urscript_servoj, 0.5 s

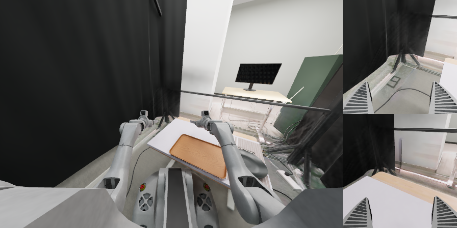R joints -68 -1 -1 -101 1 -54 1, 509 -217 122, 90 3 -44, 3 -100 0, 119. L joints 69 0 0 -103 -1 54 0, 506 219 126, 90 -2 -43, -1 -100 2, 119. Base. Camera -244 25 580, 89 0 -45, 0 -100 0
servoj([-1.1843, -0.0165, -0.0155, -1.7691, 0.0169, -0.9402, 0.0169]) # right
rq_move(3) # right
servoj([1.1966, -0.0038, 0.0050, -1.7902, -0.0175, 0.9419, 0.0017]) # left
rq_move(2) # left
set_base([0.000, 0.000, 0.0000])

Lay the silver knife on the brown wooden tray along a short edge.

set_base([0.023, 0.004, 0.0248])
